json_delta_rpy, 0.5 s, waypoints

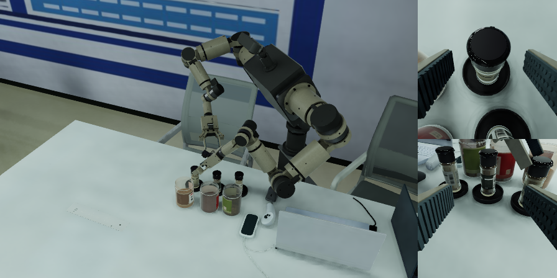R 352 30 127, 22 91 -35, 97 -24 0, 61. L 466 147 111, 43 -51 -75, -76 -65 1, 62. Camera 927 1531 1276, -29 -77 -56, -94 35 0

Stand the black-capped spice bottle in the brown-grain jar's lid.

{"right": {"position": {"x": 0.0, "y": -0.1, "z": -0.1}, "grip": 0.82}, "left": {"position": {"x": -16.4, "y": 15.9, "z": 63.6}, "rotation": {"roll": -1.6, "pitch": 0.6, "yaw": 0.0}}}
